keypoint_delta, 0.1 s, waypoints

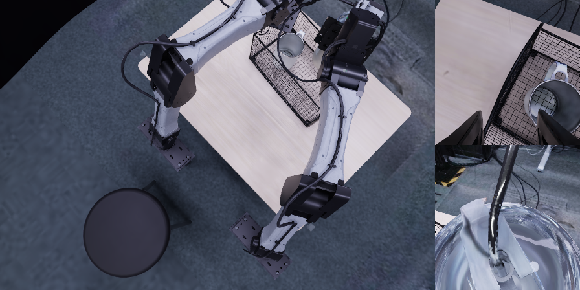R 337 640 408, 41 54 74, 87 0 -49, 87. L 168 685 491, 22 81 54, 92 1 -39, 41. Camera 913, 0 99 17, 100 0 0

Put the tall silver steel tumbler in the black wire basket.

R501553497532503480461504521 L501501501503503495495502500
